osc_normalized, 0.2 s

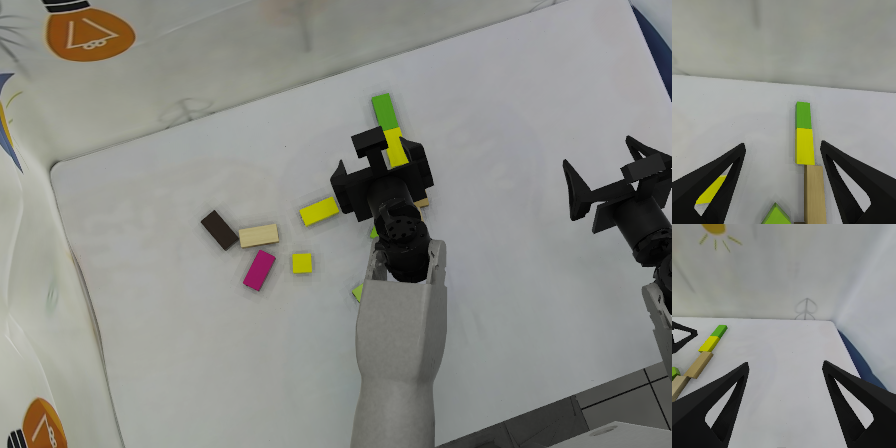R 442 -248 145, 93 -1 -37, 0 -100 1, 89. L 569 28 67, 77 -10 -63, -3 -99 11, 89. Camera 295 185 1251, 17 -6 -98, -35 -94 0

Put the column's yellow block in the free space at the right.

[0.000, 0.000, 0.000, 0.000, 0.000, 0.000, -0.98, 0.039, -0.109, -0.047, 0.063, 0.065, -0.035, -0.98]
